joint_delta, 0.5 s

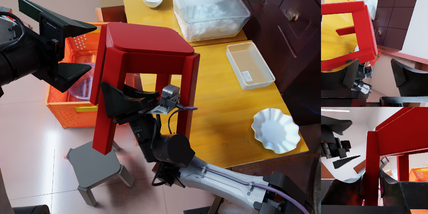R joints 50 76 43 68 25 25, 304 46 406, 80 31 52, 59 -58 -57, 29. L joints -4 94 140 -73 33 -70, 328 82 504, 70 -60 -40, 25 -31 92, 87. Camera -6 3 854, 46 -12 -88, -16 -99 5

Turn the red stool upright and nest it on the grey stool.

R506510508579469482471 L491496499525500483500
